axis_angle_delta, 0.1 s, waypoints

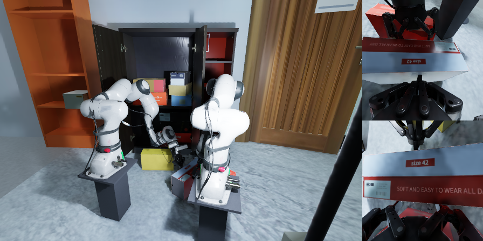R 283 -169 128, -9 27 -96, 90 -39 -19, 90. L 331 -45 138, -41 -49 -77, -86 49 15, 1. Camera -730 -333 921, 91 26 -33, 27 -96 1

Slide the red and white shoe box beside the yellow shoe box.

right position: 1.0 4.0 1.0; rotation: 0.58 -0.51 -0.63 4.2
left position: -1.4 -0.6 0.8; rotation: -0.35 0.33 -0.88 4.5; gripper: 0.0
